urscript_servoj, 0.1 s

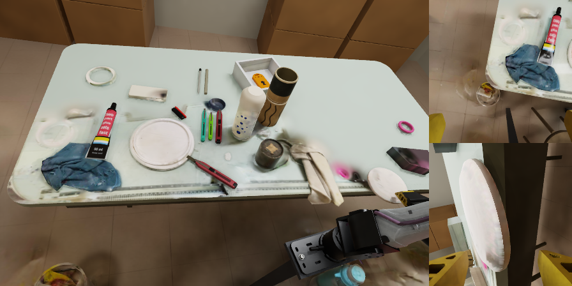R joints -112 117 47 -44 -60 -25, 53 -556 10, 88 -14 -45, -44 10 -89, 56. L joints 13 76 98 -82 5 11, 276 346 323, 50 2 -86, 1 -100 -1, 94. Camera -54 94 609, 54 -28 -79, -29 -95 13
servoj([-1.9463, 2.0383, 0.8223, -0.7614, -1.0546, -0.4288]) # right
rq_move(104) # right
servoj([0.2212, 1.3343, 1.7172, -1.4375, 0.0938, 0.1835]) # left
rq_move(0) # left

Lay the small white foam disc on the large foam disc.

servoj([-1.8786, 2.0092, 0.7724, -0.5681, -1.1184, -0.2425]) # right
